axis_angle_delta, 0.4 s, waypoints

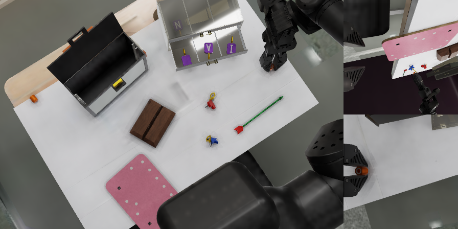R 289 -429 22, -24 9 -97, -34 -94 0, 17. L -1 172 34, 27 -92 -29, -21 -35 91, 37. Camera 145 22 1338, 14 -9 -99, -54 -84 0

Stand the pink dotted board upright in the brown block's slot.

right rotation: -0.43 0.87 0.23 0.6; gripper: 0.0
left position: -0.9 -0.4 -1.2; rotation: -0.38 0.14 0.92 17.5; gripper: 3.6
